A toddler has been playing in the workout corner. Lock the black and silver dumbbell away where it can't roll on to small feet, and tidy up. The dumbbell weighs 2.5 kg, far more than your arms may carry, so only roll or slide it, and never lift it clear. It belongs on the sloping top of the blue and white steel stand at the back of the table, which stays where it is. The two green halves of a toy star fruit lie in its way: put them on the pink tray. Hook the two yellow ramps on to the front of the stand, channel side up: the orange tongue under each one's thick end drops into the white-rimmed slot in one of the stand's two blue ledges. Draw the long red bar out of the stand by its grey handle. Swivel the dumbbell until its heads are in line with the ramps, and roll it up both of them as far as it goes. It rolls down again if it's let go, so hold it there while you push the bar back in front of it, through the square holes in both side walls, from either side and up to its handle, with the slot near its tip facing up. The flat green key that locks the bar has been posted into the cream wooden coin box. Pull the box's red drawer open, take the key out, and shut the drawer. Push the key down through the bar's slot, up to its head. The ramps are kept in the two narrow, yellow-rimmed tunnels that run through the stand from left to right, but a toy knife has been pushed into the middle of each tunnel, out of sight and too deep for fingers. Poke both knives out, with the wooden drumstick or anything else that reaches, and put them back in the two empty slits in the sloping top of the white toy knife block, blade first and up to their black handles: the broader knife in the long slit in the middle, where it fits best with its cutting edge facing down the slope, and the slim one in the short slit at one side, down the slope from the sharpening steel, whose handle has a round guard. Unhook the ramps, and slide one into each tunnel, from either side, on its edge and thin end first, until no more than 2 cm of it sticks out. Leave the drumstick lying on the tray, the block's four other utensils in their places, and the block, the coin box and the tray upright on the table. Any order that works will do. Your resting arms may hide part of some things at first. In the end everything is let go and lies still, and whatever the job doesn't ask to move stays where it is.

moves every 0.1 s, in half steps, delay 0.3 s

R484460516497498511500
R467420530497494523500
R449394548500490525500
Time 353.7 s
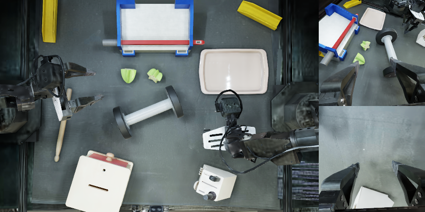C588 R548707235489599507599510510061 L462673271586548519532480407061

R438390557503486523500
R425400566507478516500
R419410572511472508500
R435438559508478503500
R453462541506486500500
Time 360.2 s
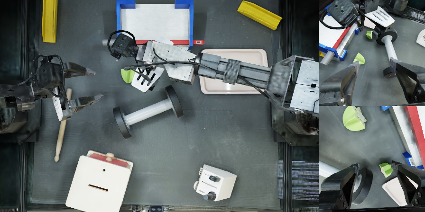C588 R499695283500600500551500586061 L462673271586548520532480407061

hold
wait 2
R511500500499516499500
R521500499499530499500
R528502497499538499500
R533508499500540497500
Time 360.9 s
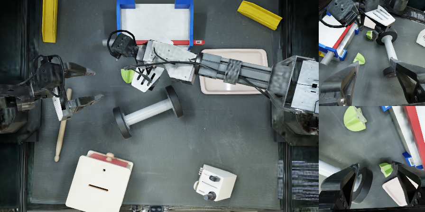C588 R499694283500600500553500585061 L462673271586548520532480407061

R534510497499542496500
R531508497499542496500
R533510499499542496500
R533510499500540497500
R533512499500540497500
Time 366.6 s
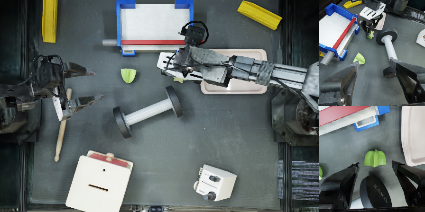C588 R519706283500600500596500472061 L462673271586548520532480407061

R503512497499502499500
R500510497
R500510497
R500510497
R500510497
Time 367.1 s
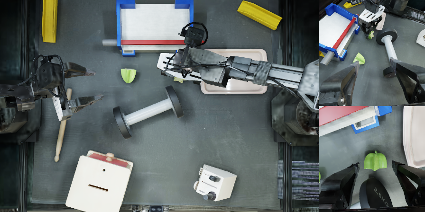C588 R520708282500600500596500472061 L462673271586548520532480407061

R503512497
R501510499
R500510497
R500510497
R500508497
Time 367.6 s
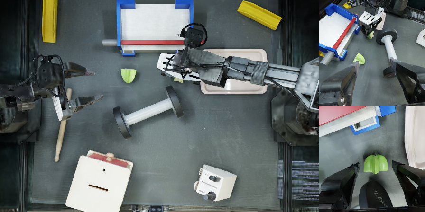C588 R519710283500600500596500472061 L462673271586548520532480407061

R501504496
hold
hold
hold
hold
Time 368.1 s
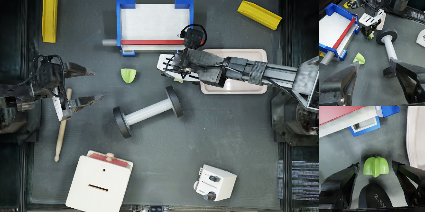C588 R520712282500600499596499471061 L462673271586548520532480407061

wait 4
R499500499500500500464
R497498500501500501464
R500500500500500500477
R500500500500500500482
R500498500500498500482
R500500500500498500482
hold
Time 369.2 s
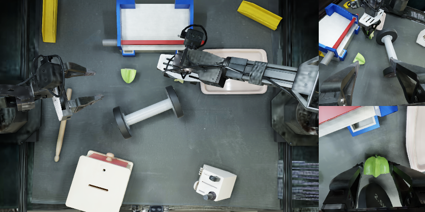C588 R520712282500600499596499471044 L462673271586548520532480407061

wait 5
R511458506500504503490
R523418509501506504490
R530422513501506504490
R531448514501508504490
R533474513500508503490
R531480511501508504490
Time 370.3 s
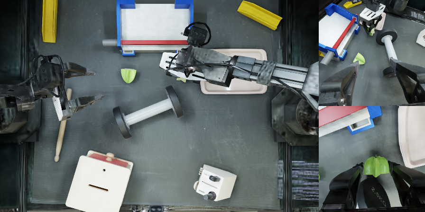C588 R522703283499600500595501470044 L462673271586548520532480407061

R530480513501508504490
R530480513501506504490
R530480513501508504490
R523484511501506504490
R521490510501506501490
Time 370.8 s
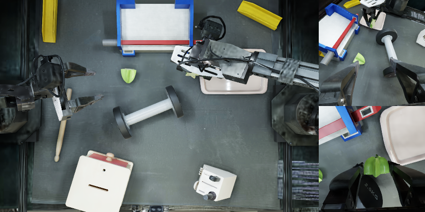C588 R529700285498600500594502465044 L462673271586548520532480407061

R525494511501508501490
R531498511500508500490
R534498514501510501490
R534498514501510501490
R531496514501508501490
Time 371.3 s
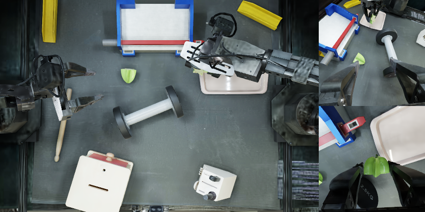C588 R535698287497600501592503462044 L462673271586548520532480407061

R534500514500510500490
R527498513500508500490
R523504511500508500490
R524510510500508500490
R525516509499508499490
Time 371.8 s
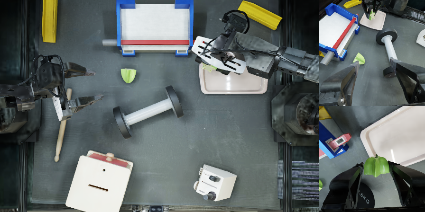C588 R542699290497600501590503456044 L462673271586548520532480407061

R524516510499508499490
R521514510499508499490
R520514506499506499490
R518512507499506499490
R517512506499506499490
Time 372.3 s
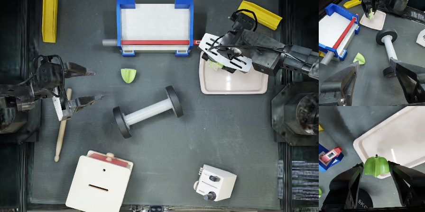C588 R547702292498600500587502451044 L462673271586548520532480407061

R513508504
R508512503
R504512501
R504514501
R506518503
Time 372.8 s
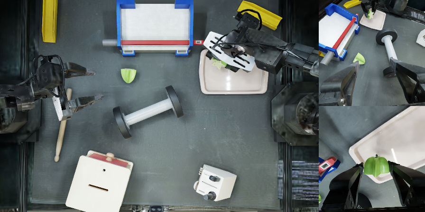C588 R550704293499600500586501449044 L462673271586548520532480407061

R504518501
R504518499
R504516499
R503516500
R504516501
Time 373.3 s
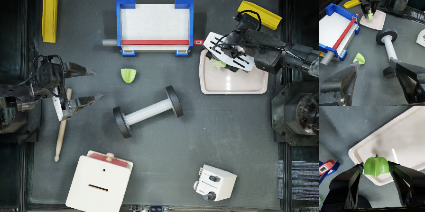C588 R550706293498600501586502449044 L462673271586548520532480407061

R504516501497502497490
R506516500
R504516501
R503514500
R504516499
